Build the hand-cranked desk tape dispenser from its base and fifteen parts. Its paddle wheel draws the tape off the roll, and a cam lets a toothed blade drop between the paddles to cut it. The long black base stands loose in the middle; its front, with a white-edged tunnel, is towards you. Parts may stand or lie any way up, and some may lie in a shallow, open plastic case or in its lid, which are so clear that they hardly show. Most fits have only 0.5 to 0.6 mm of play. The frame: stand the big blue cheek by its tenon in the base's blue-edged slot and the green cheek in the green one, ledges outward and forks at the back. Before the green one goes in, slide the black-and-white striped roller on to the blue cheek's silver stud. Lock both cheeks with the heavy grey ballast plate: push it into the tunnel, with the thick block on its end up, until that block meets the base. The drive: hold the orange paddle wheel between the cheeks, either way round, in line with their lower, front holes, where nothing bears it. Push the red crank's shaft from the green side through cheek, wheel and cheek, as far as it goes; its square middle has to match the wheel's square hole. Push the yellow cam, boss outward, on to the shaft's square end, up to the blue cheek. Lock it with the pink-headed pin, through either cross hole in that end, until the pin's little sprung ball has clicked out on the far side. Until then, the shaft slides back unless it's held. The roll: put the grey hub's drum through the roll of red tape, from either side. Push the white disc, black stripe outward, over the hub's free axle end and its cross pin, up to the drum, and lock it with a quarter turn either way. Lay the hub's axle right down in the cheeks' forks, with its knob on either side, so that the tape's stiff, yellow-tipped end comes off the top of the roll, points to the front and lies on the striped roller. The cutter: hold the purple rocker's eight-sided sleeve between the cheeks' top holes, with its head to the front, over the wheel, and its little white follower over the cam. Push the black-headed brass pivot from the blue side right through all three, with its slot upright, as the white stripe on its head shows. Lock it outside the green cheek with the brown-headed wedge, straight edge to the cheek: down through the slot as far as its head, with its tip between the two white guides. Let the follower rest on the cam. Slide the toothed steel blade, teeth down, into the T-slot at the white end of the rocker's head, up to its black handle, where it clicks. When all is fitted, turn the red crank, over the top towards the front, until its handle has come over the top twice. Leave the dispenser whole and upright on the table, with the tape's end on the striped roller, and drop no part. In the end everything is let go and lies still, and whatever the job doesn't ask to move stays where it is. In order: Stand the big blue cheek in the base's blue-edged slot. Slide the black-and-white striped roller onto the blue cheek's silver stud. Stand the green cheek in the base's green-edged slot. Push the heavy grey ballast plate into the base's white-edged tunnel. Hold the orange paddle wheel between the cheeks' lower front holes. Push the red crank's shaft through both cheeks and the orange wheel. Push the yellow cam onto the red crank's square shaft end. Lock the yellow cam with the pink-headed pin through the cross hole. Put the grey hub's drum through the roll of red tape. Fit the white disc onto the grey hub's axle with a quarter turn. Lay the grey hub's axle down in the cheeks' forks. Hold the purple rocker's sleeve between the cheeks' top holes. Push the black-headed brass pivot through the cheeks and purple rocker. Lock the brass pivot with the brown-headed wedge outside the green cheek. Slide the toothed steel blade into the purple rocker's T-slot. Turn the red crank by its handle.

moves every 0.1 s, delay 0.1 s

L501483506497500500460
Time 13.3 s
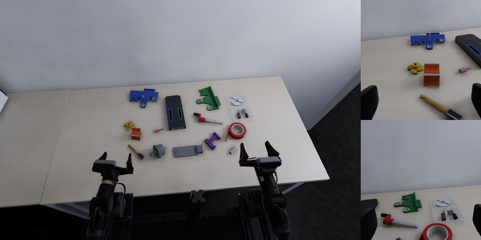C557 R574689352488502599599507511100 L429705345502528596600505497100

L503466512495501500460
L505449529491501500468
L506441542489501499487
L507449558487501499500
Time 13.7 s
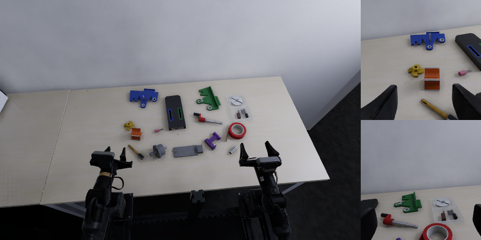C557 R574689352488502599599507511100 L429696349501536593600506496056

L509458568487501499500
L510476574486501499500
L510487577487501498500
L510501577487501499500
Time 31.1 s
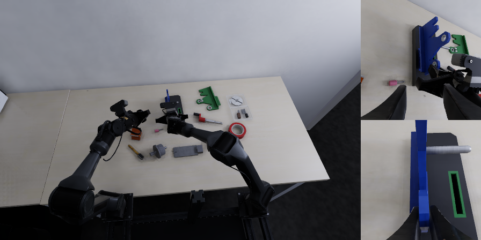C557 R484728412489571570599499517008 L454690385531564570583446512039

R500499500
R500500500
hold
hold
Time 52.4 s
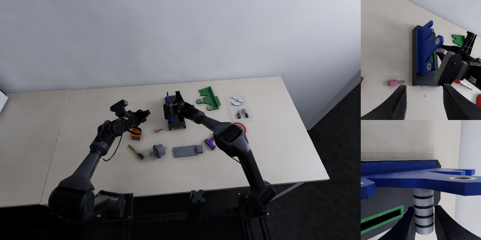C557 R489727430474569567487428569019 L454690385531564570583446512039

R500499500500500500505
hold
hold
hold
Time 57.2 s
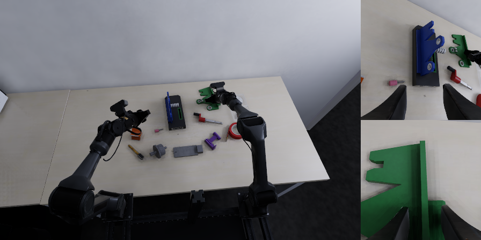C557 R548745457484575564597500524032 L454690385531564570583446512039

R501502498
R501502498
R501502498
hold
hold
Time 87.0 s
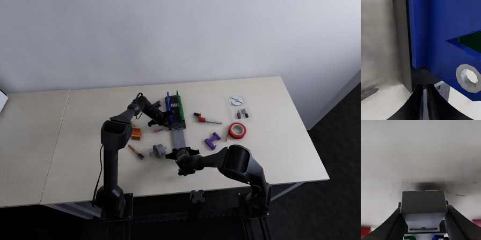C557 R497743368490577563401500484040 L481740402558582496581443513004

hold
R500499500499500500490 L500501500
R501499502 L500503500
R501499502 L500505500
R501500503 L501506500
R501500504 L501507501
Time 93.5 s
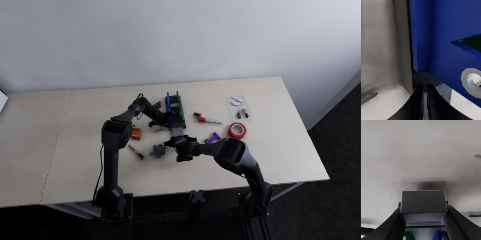C557 R494743384490578561401500484040 L482742402558581496581443513004

R499499505 L499502500
R499499505 L499502500
R499500503 L499502500
L499502500
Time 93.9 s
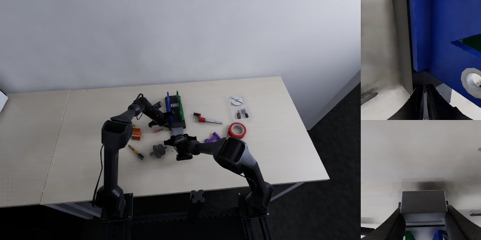C557 R494743385490578561401500484040 L482742402558581496581443513004

L499502500
L499502500
L499502500
L499502500
L499502500
L499502500
L499502500
L499502500
L499502500
L499502500
R499499505 L499502500
R498499511 L499502500
R498499515 L499502500
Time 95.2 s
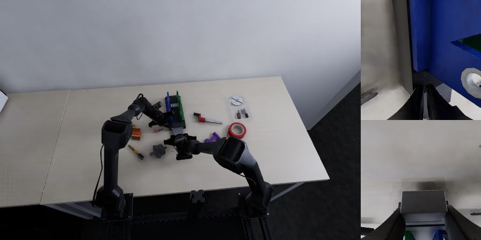C557 R494743386490578561401499484040 L482742402558581496581443513004

R497499517 L499502500
R498499517 L499502500
R497499517 L499502500
R497498516 L499502500
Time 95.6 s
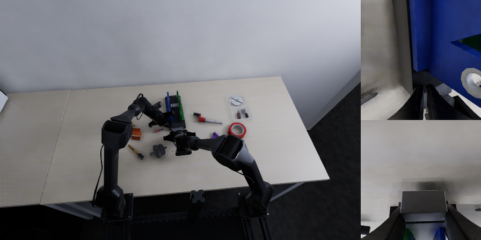C557 R493743392490578561401499485040 L482742402558581496581443513004

R497498515 L499502500
R498499510 L499502500
R498499509 L499502500
R498499508 L499502500
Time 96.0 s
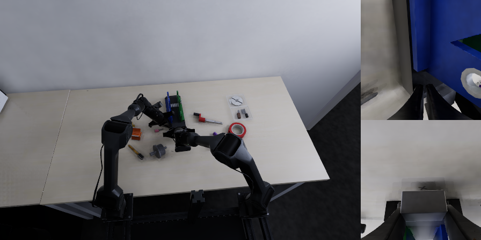C557 R492743397490579561401499485040 L482742402558581496581443513004

R498499509 L499502500
R498499507 L499502500
R498498506 L499502500
R499499506 L499502500
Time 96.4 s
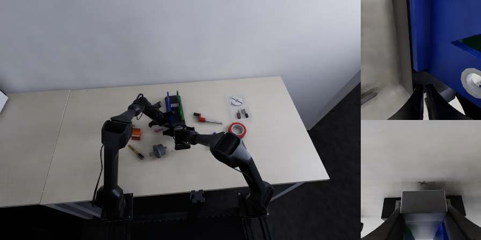C557 R492743399490579561401500484040 L482742402558581496581443513004

R499499506 L499502500
R498499505 L499502500
R499499503 L499502500
R499499503 L499502500
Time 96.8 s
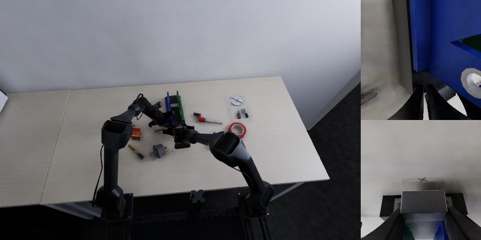C557 R492743400490579561401500484040 L482742402558581496581442513004

R499499503 L499502500
R499499503 L499502500
R500499503 L499502500
R500499503 L499502500
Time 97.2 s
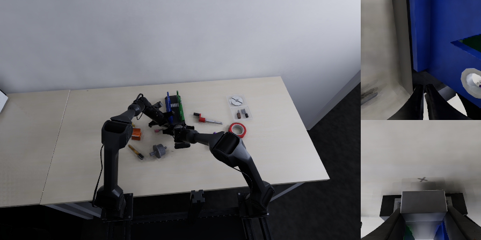C557 R492743400490579561401500484040 L482742402558581496581442513004

R500499502 L499502500
R500499502 L499502500
R501500502 L499502499
L499502500
L499502499
L499502499
L500502499
R501501500500500500514 L499502499
R501503499499501499507 L499502499
R501503499499501499505 L499502499
R501507493 L499502499
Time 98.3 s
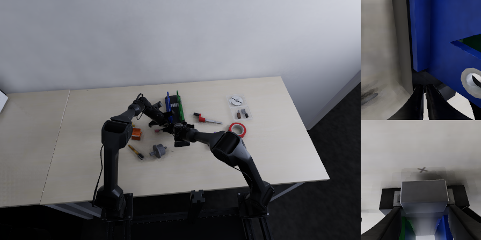C557 R491740404490577563401498486047 L482742402558581496581442513004

R501512487497499498500 L499502499
R500513486497499497500 L499502499
R500513486497499497500 L500502499
R502513487497499497500 L499502499
R501512488497499498500 L499502499
R500510490497499498500 L499502499
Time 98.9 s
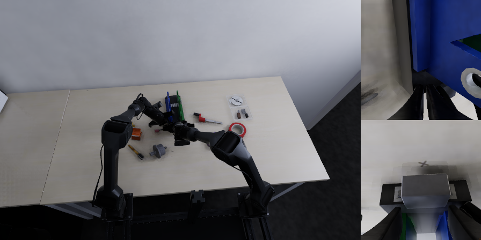C557 R492741403490578562401499486047 L482742402558581496581442513004

R499506493 L499502499
R499504496 L500502499
R500502498 L499502499
hold
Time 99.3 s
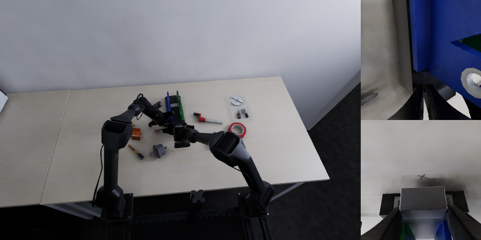C557 R492743401490579561401499485047 L482742402558581496581442513004

L499502499
L500502499
R501500492 L501491499
R501500483 L503480498499500499500
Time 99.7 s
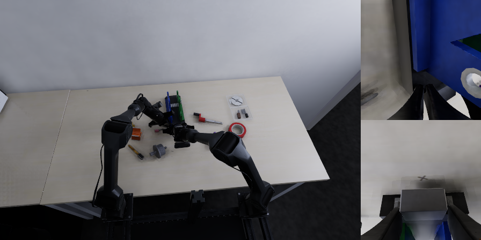C557 R492743401491579560401500485047 L482742402558581496581442513004

R501498485 L502481499
R499493493 L502483500
R498490500502500502500 L503483500
R499490503 L503483500
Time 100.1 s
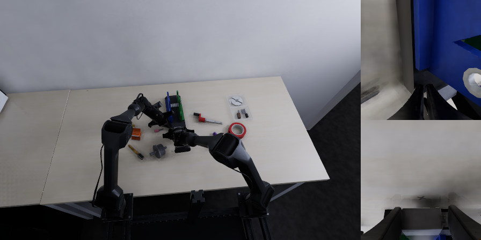C557 R492745395491580559401501484047 L482742402558582495581443515004

R500491503 L503483500
R499491503 L503483500
R499493503 L503484501
R500496502 L502487502
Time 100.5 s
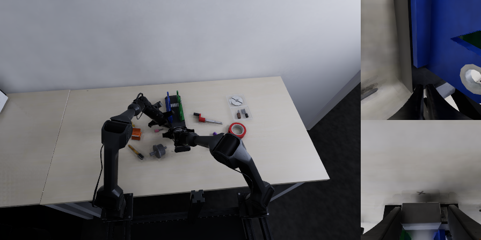C557 R492744396491580559401500484047 L482740401558581494581443514004

R500498502 L502491502
L501496501
hold
hold
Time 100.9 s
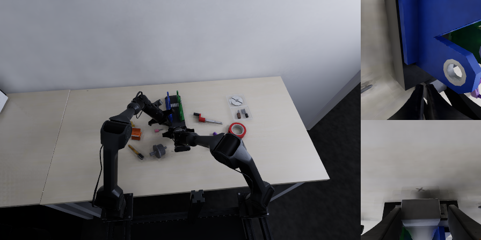C557 R492743396490579560401500484047 L482738402559581495581442513004

hold
R502499487 L494488500500498499525
R504498472500501501500 L488476500499496498525
R509485471498512508500 L468472497497489496513
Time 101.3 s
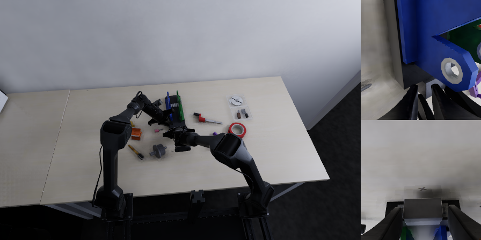C557 R494742394491579560401500486047 L482734402559580496580441514027

R511473475496522514500 L450474495495483494500
R515465491493532520500 L435483489494478491500
R518463502491537524500 L429488486494475489500
R518466509489539526500 L429493480495473488500
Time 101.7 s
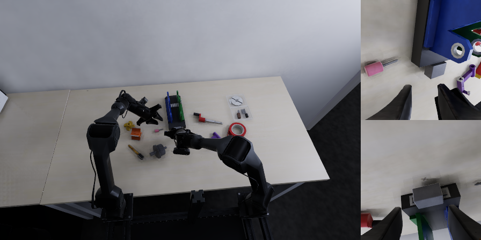C557 R496733389492580559402484508047 L466727400564577504572438531028

R516466514489540528500 L430496477496472488500
R513466515488539529500 L432500472498469489500
R510466514487537530500 L433503468499466489500
R506465514486536531500 L440508465500463490500
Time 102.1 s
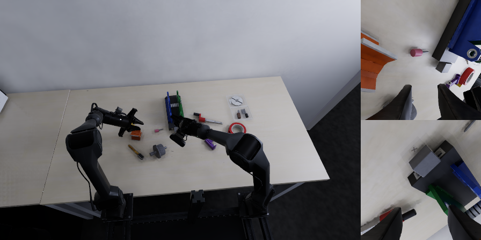C557 R502720395492585552427459555047 L440725388569567526545432557028

R504464513485535532500 L445511464500462490500
R501462513485533534500 L464518476500467492500
R499460512485532535500 L481524488499474495500
R497458511485529536500 L498524502500484498500
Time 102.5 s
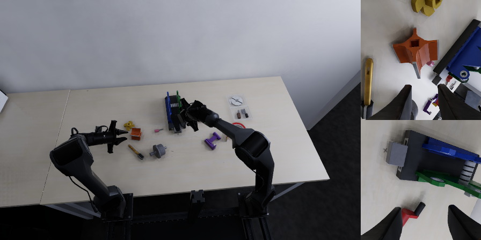C557 R503710400483588545465452580047 L427728379562562548517429569028

R496456510485528536500 L506522509500492499500
R495462508486523533500 L507516508499497500500
R494469506488520529500 L505511503
R494481502492512518500 L502507499
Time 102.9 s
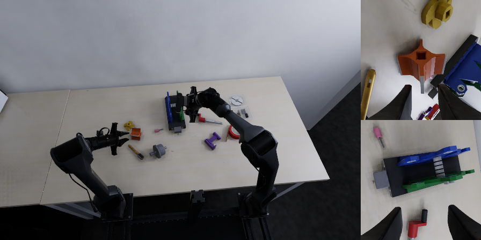C557 R504697405463584540512462592047 L428733381558561555509429570028

R495490500496506510500 L501506498
R495495500499502505500 L501506498
R496496500 L501506498
R497497500 L501505498
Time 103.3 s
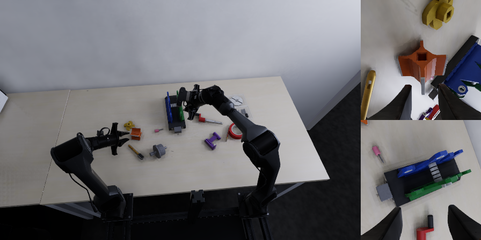C557 R503695405459583539519466592047 L428733381557561555509429570028

R497498500 L502503498
R497498500 L501502499
R498498501
hold
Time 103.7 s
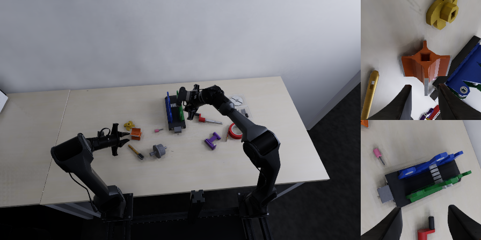C557 R502694404458582539520466592047 L428734381557561554509430571028

hold
hold
L503502504501499500500
L506504507
L506504506
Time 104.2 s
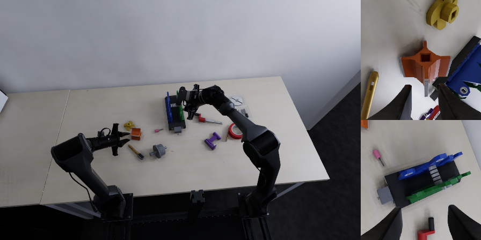C557 R502694405458582539520466592047 L429735381557561554509429570028

L505504505
L504505505
L505505506
L504505506
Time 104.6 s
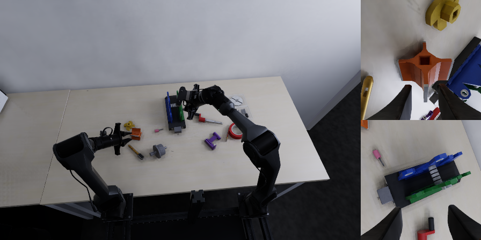C557 R502694405458582539520466592047 L431736383557561555508429570028

L504504506
L504503507
L502501506
L500500505
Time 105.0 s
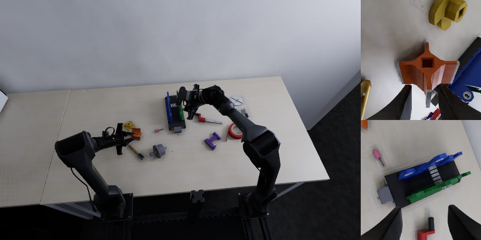C557 R502694405458582539520466592047 L433739384557561554508430571028

L499499504
L498498504
L498498504
L498498503
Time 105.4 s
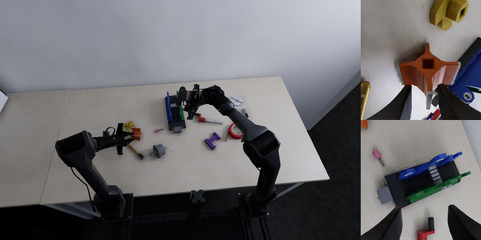C557 R502694405458582540520466592047 L433739384557561555508430571028

L499498503
hold
hold
hold
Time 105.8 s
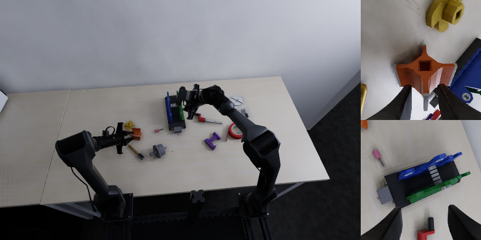C557 R502694405458582540521466592047 L432738385557561555508429570028

hold
hold
L500500499500500500472
L500500500500499500472
L500500500500500500485
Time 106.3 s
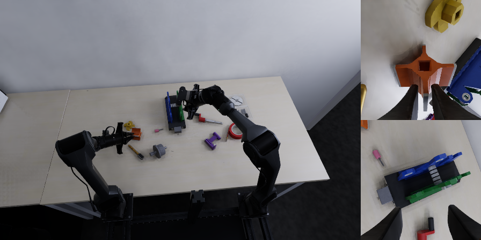C557 R502694405458582540521466592047 L432738385557561555508429570005

hold
hold
hold
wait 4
R505506503494509503489 L501492499
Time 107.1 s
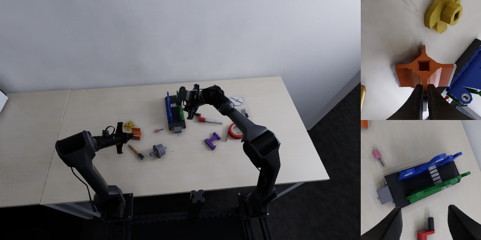C557 R502694405458582540521466592047 L432738385557561555508429570005

R510512507488519506489 L501483499
R515518511482530510494 L503473499498501500496
R519524513477537512500 L505466500497501500496
R521527512475541512500 L512470502493501505496
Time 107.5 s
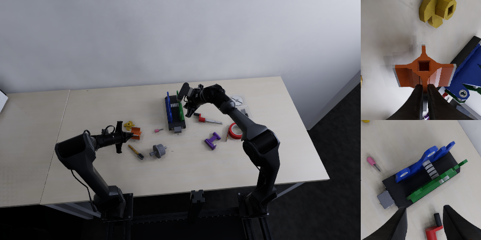C557 R506696408460583539548483586036 L433733385557563553509431572005

R522527512475542512500 L518476503490500509496
R523526511476543512500 L527481513492495515496
R524525511477544512500 L531482524496490520496
R525525510477544512500 L540475535505486518496
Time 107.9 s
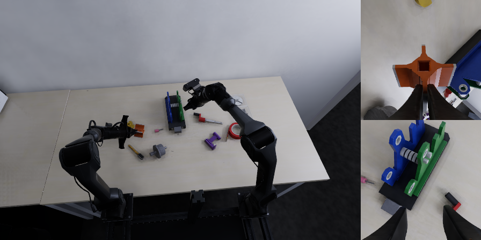C557 R512703412467587536584511553036 L442727387547575546518441579005

R525525510478545511500 L546467541514484514496
R525525509479545511500 L553461539520485507496
R525525508479545511500 L557457535523486502496
R526525506480545510500 L561456526524487497496
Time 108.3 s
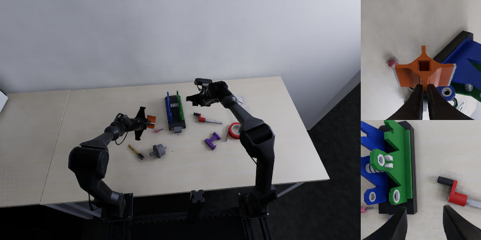C557 R520709416472591532595530500036 L460719398531573561516433573005

R526526506480546509500 L565456518524488493496
R527526504480546509500 L563468510522490491496
R527527503480546508500 L561480505519490488496
R528528501481546508500 L543495505514493489496
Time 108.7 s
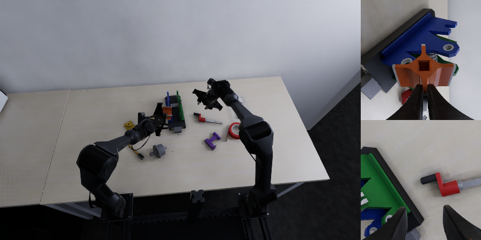C557 R527715419477594527577534446036 L482712400528557577505419558005

R528529500481547507500 L528503506510497492496
R528531498481547506500 L512507510507499495496
R528534496480547505500 L504511512505499497496
R528538491480546503500 L500506510504499498496
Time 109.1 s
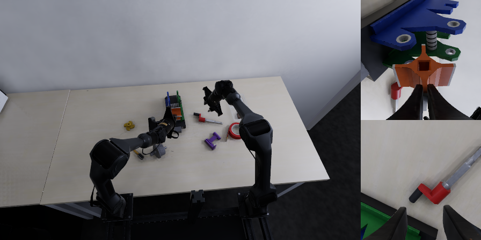C557 R535723420482596520535525410036 L490717401530551580500416554005

R528540487479545501500 L499499507504499498496
R524542482480536499500 L497494506504499499496
R520545476480528497500 L497492506504499499496
R513543478484515496500 L497492506504499499496
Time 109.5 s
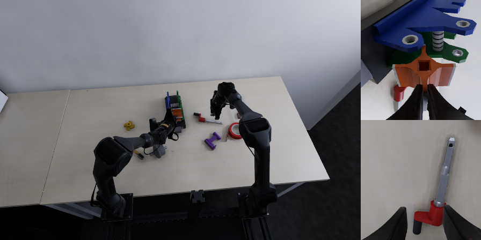C557 R541732419486598512494511401036 L490719402531551580500416554005

R508540482489507496500 L497492506504499499496
R505528486493502497500 L498493504503499499496
R504518490495500498500 L499495503
R503510493497499498500 L500498501
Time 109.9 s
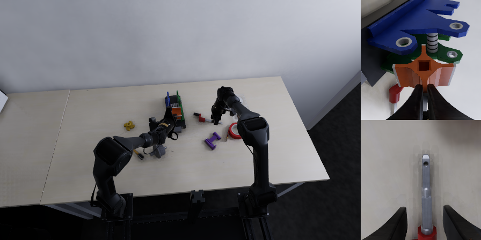C557 R543741414489599503484501401036 L489717403530549582499414551005

R503508494497499498500 L500498501
R503508494497499498500
R503508494497499498500
R502507494497499498500
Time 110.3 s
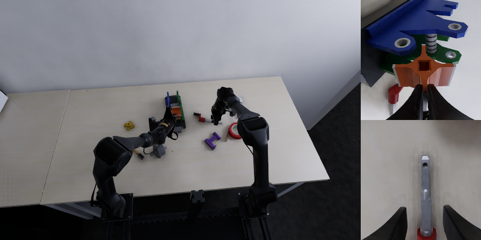C557 R543742414490599503484501401036 L489717403530548582499414551005

R502505495
R501503497
hold
hold
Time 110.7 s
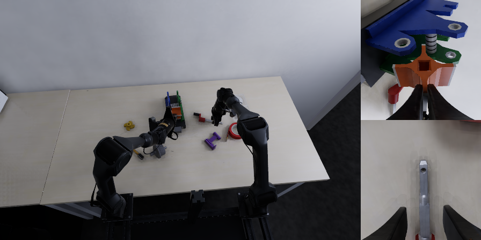C557 R544743413491600501485500401036 L489717403530548582499414551005

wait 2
R499504499
R500508499500501499500
R500508500
R500508501
R499508503
R498508503
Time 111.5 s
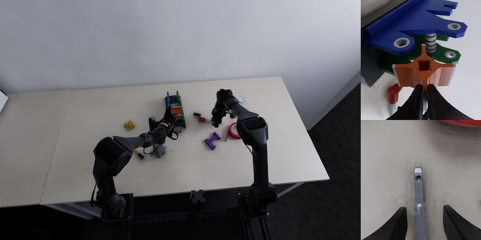C557 R545746412492600499484498401036 L489717404530548582498414551005

R498506503
R497506503
R497506503
R497504503
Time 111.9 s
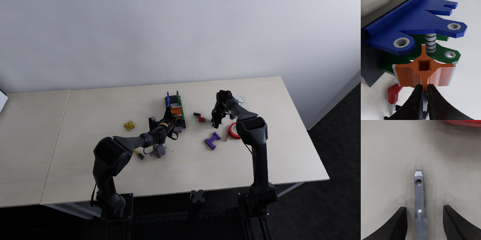C557 R545748412492600500484498401036 L489717404530548582498414551005

R497502503
R498501503
R498500503
R498500503
R498500503
R498499502
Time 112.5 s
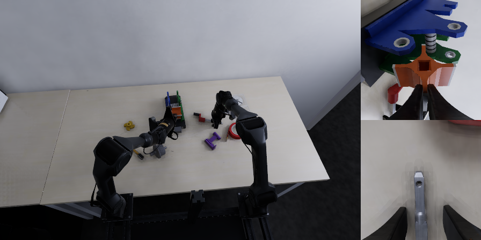C557 R545749412492600500484499401036 L489717403530548582498414551005

R498499501
hold
hold
hold
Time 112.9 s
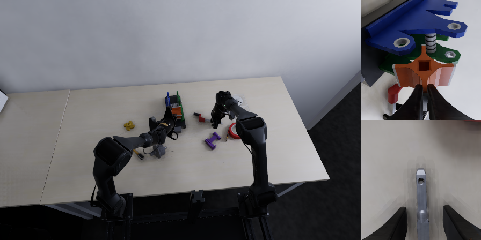C557 R544749413492600501484499401036 L489717403530548582498414551005

hold
R500500500500500500464
R500500500500500500464
R500500500500500500478
R500500500500500500489
